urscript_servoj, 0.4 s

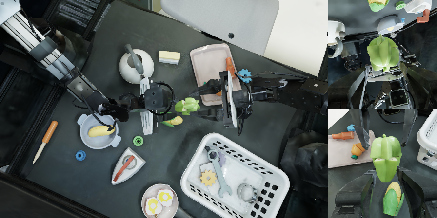R joints -22 7 35 92 42 -121, 23 -8 141, -41 77 -49, 88 47 -2, 28. L joints -18 0 42 95 41 69, 2 28 166, 43 -78 -45, 90 38 20, 48. Camera 151 0 756, -17 -7 -98, -40 92 1
servoj([-0.3913, 0.1152, 0.6174, 1.6073, 0.7277, -2.1184]) # right
rq_move(136) # right
servoj([-0.3197, 0.0041, 0.7390, 1.6648, 0.7079, 1.2036]) # left
rq_move(54) # left

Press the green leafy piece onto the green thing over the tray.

servoj([-0.3679, 0.1268, 0.6033, 1.5847, 0.7272, -2.0702]) # right
rq_move(255) # right
servoj([-0.6057, -0.1343, 0.8098, 1.3024, 0.8140, 1.2671]) # left
rq_move(0) # left
